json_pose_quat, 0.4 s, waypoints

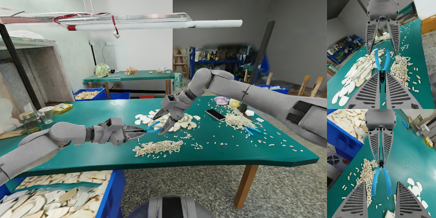R 353 60 144, 21 61 -77, 79 35 49, 83. L 330 144 120, 58 -72 -39, -79 -37 -49, 13. Base. Camera -241 22 520, 90 1 -43, 0 -100 -3
{"right": {"position": [0.353, 0.060, 0.144], "rotation": [0.062, -0.459, -0.820, -0.336], "gripper": 0.083}, "left": {"position": [0.330, 0.144, 0.120], "rotation": [0.089, 0.622, -0.554, 0.545], "gripper": 0.013}, "base": [0.000, 0.000, 0.000]}

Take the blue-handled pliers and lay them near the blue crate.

{"right": {"position": [0.346, 0.046, 0.160], "rotation": [0.067, -0.461, -0.817, -0.340], "gripper": 0.090}, "left": {"position": [0.329, 0.152, 0.122], "rotation": [0.085, 0.624, -0.553, 0.546], "gripper": 0.000}}
